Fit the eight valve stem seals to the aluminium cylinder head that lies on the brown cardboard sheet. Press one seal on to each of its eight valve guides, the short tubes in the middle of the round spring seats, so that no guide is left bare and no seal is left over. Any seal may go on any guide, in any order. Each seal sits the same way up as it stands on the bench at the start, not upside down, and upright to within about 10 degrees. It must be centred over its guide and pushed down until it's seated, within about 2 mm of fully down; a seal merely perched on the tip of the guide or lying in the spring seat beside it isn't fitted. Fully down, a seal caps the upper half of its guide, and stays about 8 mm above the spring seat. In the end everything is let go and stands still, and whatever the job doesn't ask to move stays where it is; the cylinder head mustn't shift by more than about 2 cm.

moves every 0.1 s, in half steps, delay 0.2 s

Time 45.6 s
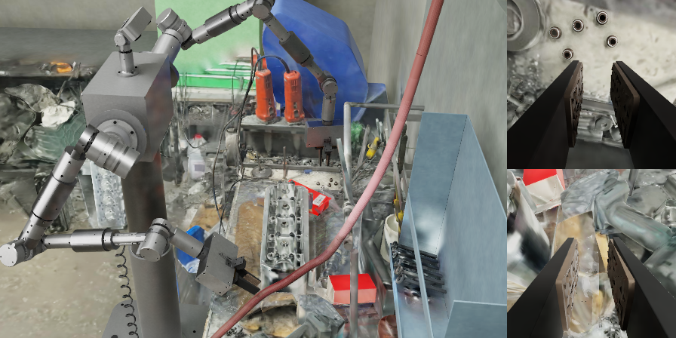C536 R499797523578562494491501400019e351772537 L559815697499600499401499487018e503670701

L532554503502480500500e526560503
L541584504500470500500e535588511
L527574507500476502500e527574511
L507534505500492502500e511534505
L498508502
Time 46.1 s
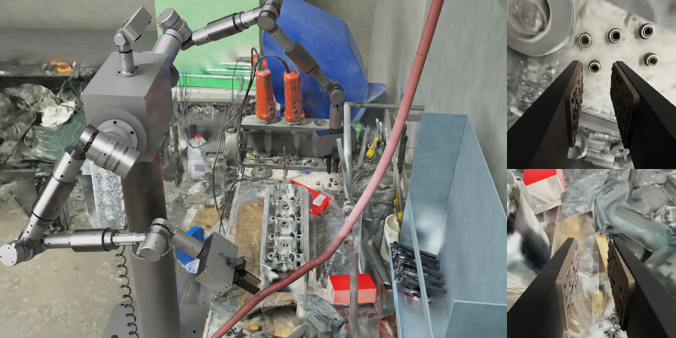C536 R499797523578562494491501400019e351772537 L567825697501600500404501472018e507679702

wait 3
L500502500
L500504500
L500506500
L502504498
L500504498
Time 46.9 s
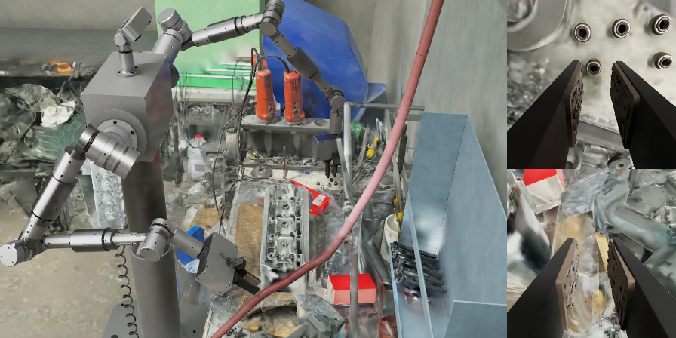C536 R499797523578562494491501400019e351772537 L567829698500600500405500470018e508684702

L500504498
L500506498
L500506498
L500504498
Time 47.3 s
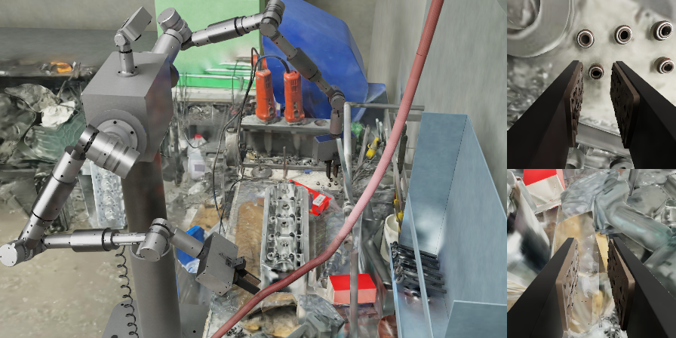C536 R499797523578562494491501400019e351772537 L568829697500600500404500471018e508684702

L502504500
hold
hold
hold
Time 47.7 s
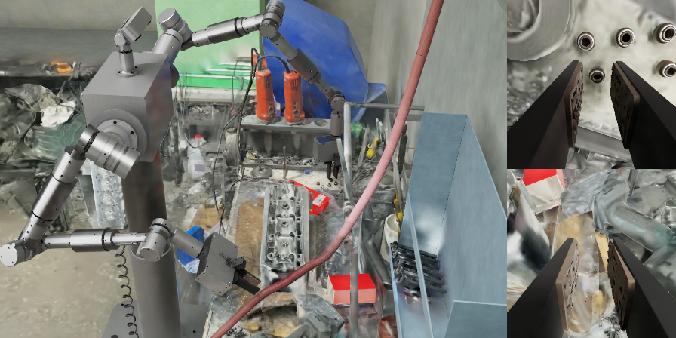C536 R499797523578562494491501400019e351772537 L568830697500600500404500471018e508685702

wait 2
L500502504
L503504508
L500510504
L498514498
L498512498
L500510500
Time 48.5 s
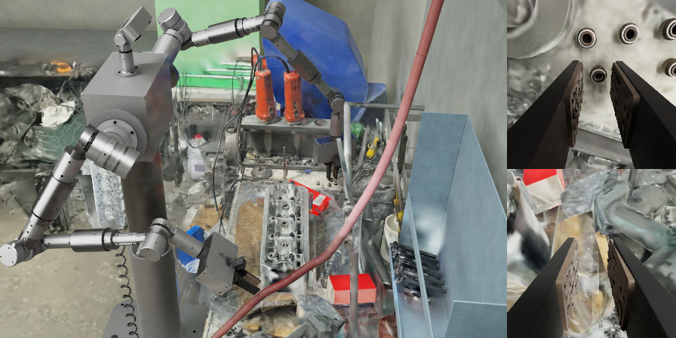C536 R499797523578562494491501400019e351772537 L568831698500600500404500470018e509686702

L500506500
L500504500
L500502500500500500489
L500502500500500500489
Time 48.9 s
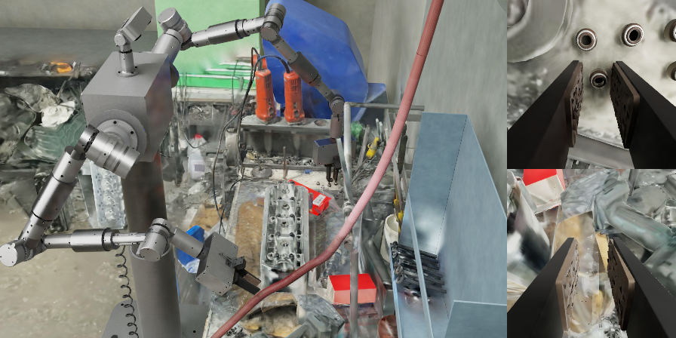C536 R499797523578562494491501400019e351772537 L568833698500600500404500470018e509688702

hold
hold
hold
L500492502500500500504
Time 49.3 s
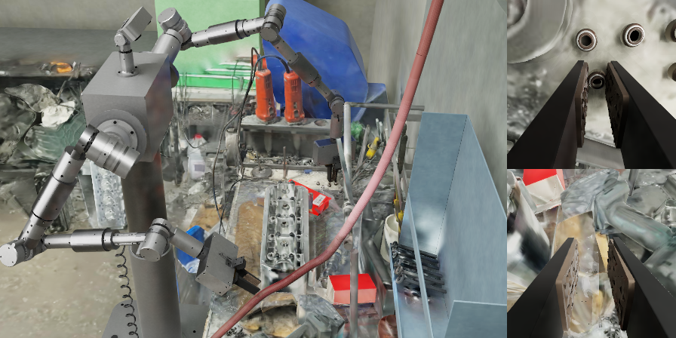C536 R499797523578562494491501400019e351772537 L568833698500600500404500470012e509688702

L501484506
L500480504
L500480502
L494480497
L487480493
L491486495
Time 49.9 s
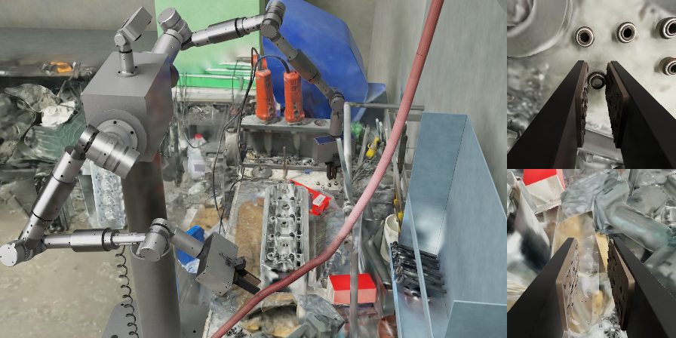C536 R499797523578562494491501400019e351772537 L567830698500600500404500470012e509685702

L492486497
L486482497
L492486499
L492484499
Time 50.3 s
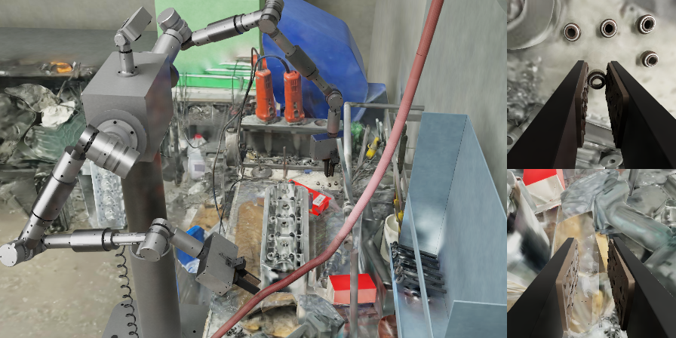C536 R499797523578562494491501400019e351772537 L564827698500600500405500470012e507681702

L486480497
L492486497
L492486497
L486482497
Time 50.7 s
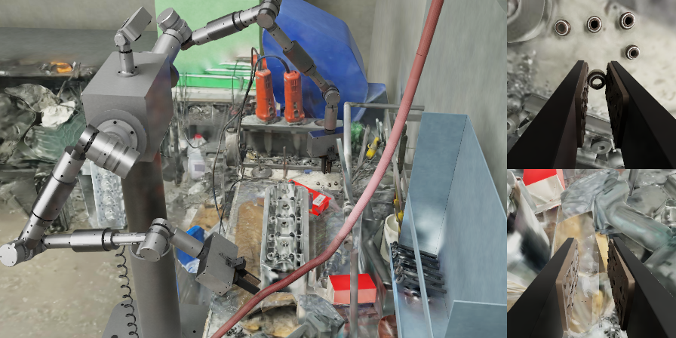C536 R499797523578562494491501400019e351772537 L562824697500600500405500470012e506676701

L492486497
L492486497
L486480499
L490486499
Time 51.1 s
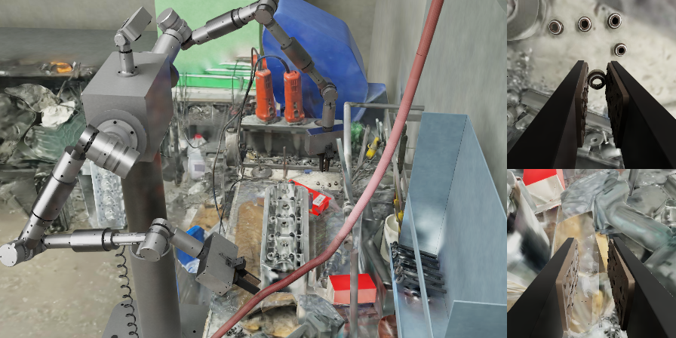C536 R499797523578562494491501400019e351772537 L560821697500600500405500470012e504673701

L498496498
hold
hold
hold
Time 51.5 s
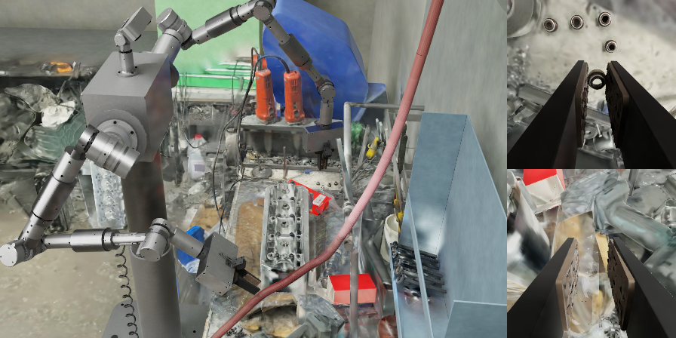C536 R499797523578562494491501400019e351772537 L558819697500600500405500470012e502670700

L504486463498502498500e490496485
L504448363494510497500e461486448
L481404249490520497500e422478403
L431374177492530497500e385478377
L442424305496520496500e424488425
L401430313500520498500e412494428
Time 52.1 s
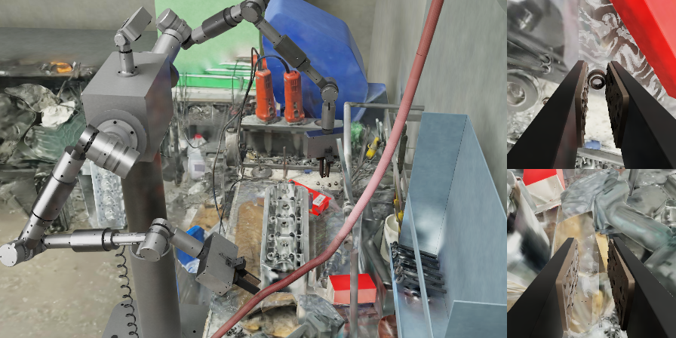C536 R499797523578562494491501400019e351772537 L557808669501600495403500476012e495668690

L322412253504526502500e370506403
L373442338502520500500e409504439
L374468392508516499500e421512454
L337468382510516501500e404522447
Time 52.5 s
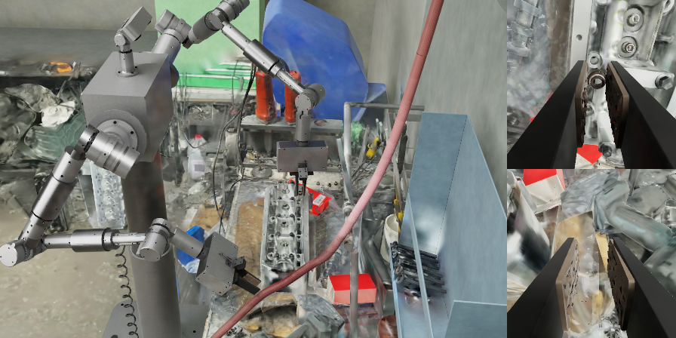C536 R499797523578562494491501400019e351772537 L529786612501600493400500496012e469666669

L371480415508514499500e424516463
L455492474504506498500e471506487
L492500497
hold
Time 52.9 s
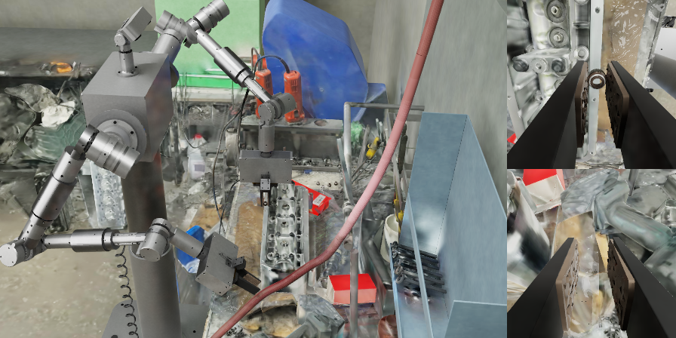C536 R499797523578562494491501400019e351772537 L504781593500600499400500505012e455669661

hold
hold
L498512500
L494522499
L494520499
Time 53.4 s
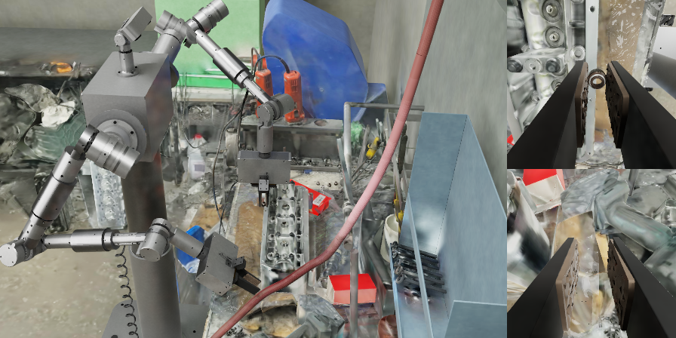C536 R499797523578562494491501400019e351772537 L503782593500600499400500505012e455669661

L500520500
L504522500
L504518500
L502516500
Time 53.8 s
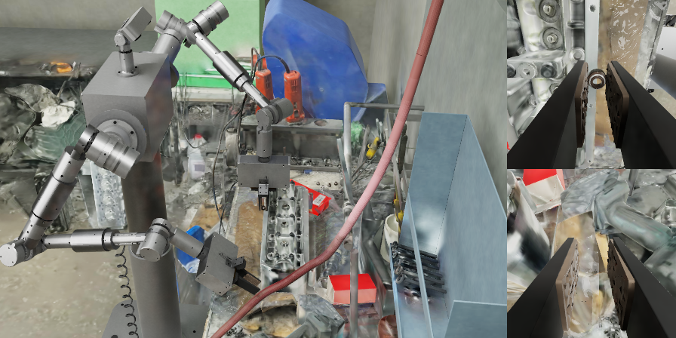C536 R499797523578562494491501400019e351772537 L503786593500600499400500505012e455671660

L500516500
L500516502e515506505
L500512502e517504504
L500512500
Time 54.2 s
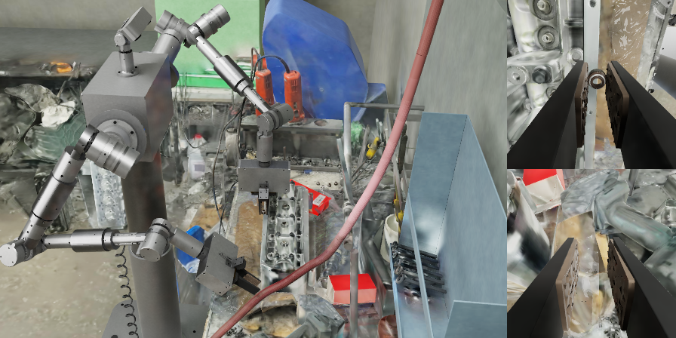C536 R499797523578562494491501400019e351772537 L503790594500600500400500505012e456673660

L500510498
L500512502
L500510502
L500508500
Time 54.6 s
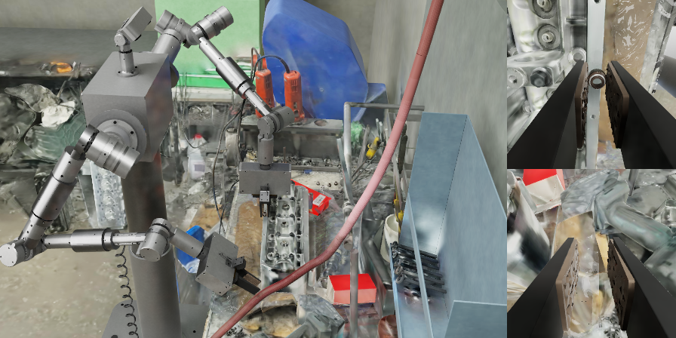C536 R499797523578562494491501400019e351772537 L504792594500600499400500505012e458674660

L500508500
L500506500
L500504500e515502505
L500506500e515500507
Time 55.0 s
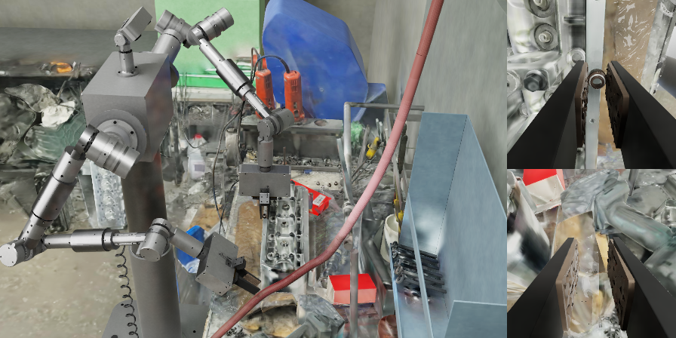C536 R499797523578562494491501400019e351772537 L504794594500600499400500505012e458675660

L500506500
L500506500
L500504500
L500504500
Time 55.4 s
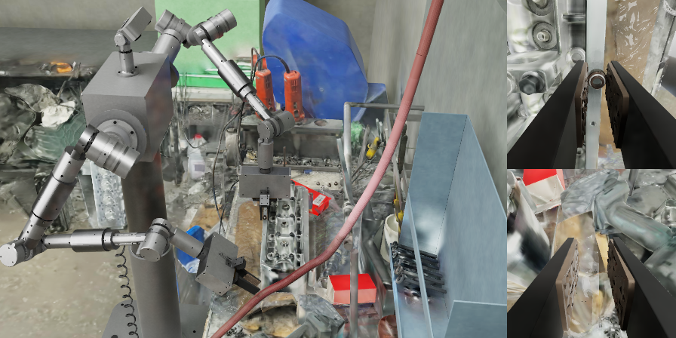C536 R499797523578562494491501400019e351772537 L504795594500600500400500505012e460676660

L500506500
L500506500
L500504502
L500504502
L500506500e513502505
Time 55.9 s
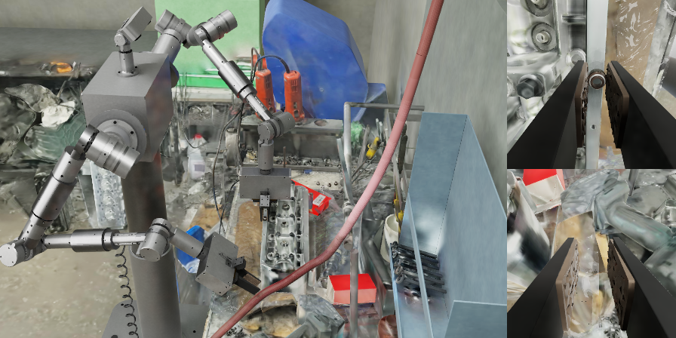C536 R499797523578562494491501400019e351772537 L504796594500600499400500505012e460676660

L500506500e515502505
hold
hold
hold
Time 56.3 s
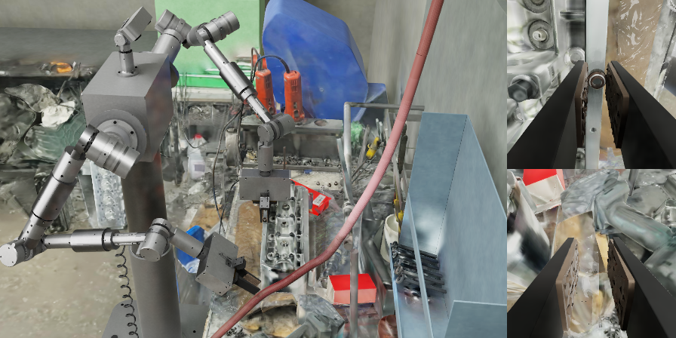C536 R499797523578562494491501400019e351772537 L504798594500600500400500505012e462677661

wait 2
L502502500
L502506500
L502508502
L502508500
L500508500
L500506500
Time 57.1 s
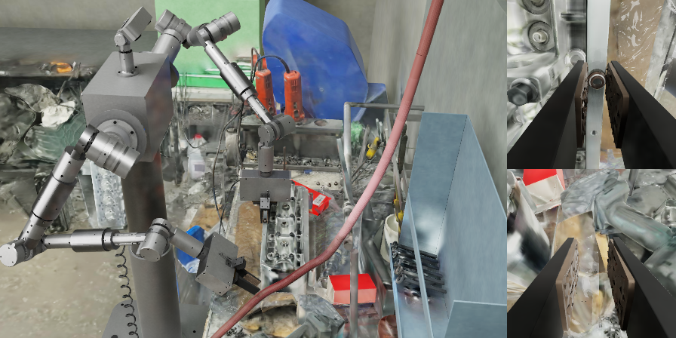C536 R499797523578562494491501400019e351772537 L504798594500600499400500505012e462677661

hold
hold
L500500500500500500514
L500500500500500500507
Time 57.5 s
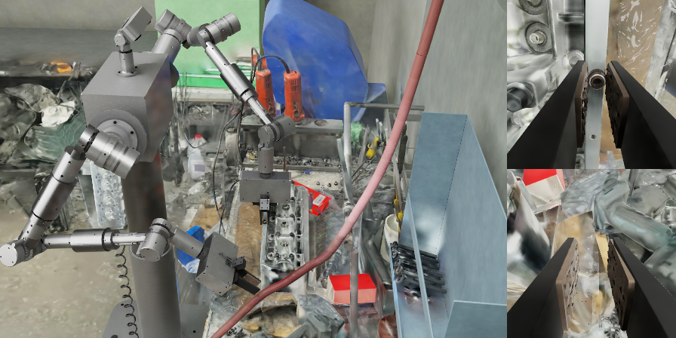C536 R499797523578562494491501400019e351772537 L504799594500600499400500505012e462678661

hold
hold
hold
hold
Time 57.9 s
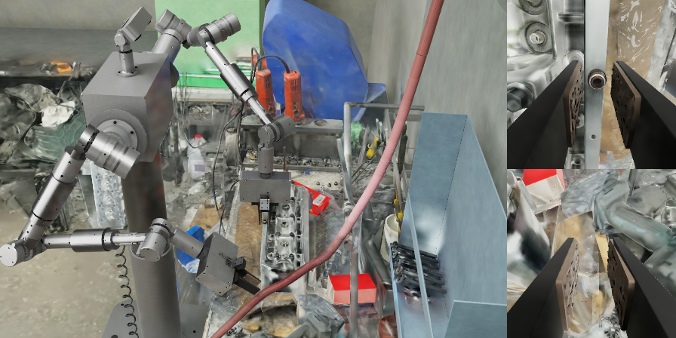C536 R499797523578562494491501400019e351772537 L504799594500600499400500505019e462678661

hold
L498492500
L496486500
L498482500
L500480500e507486507
L500478500e509486509
L500478500
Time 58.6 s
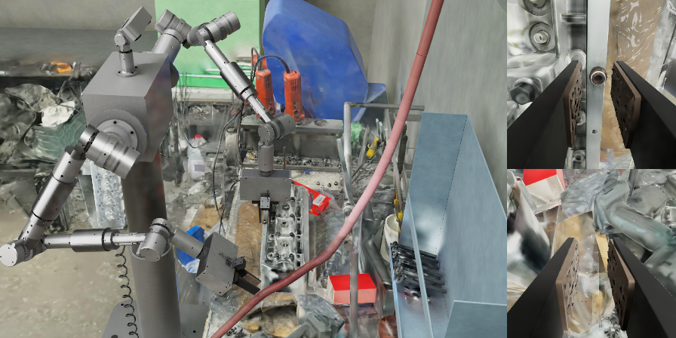C536 R499797523578562494491501400019e351772537 L504797594500600499400500505019e462676661

L500478500
L500476500
L500476500
L500476500
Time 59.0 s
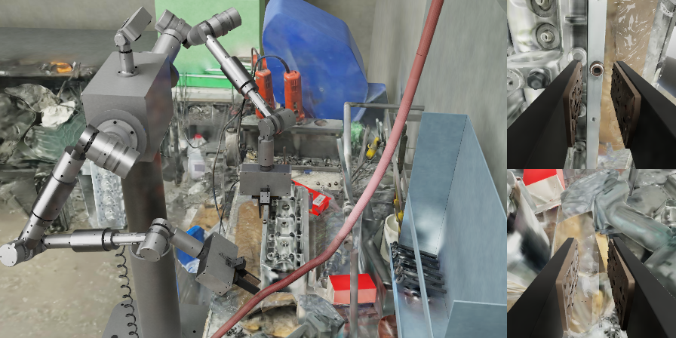C536 R499797523578562494491501400019e351772537 L504792594500600499400500505019e463673663

L500486500
hold
hold
hold
